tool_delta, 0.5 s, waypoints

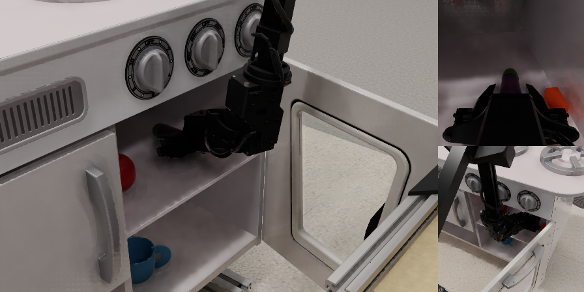R -52 345 631, -56 37 74, 79 -4 62, 37. Camera 510, 0 49 87, 100 0 0

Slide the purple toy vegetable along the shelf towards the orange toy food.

R501499500500500500479
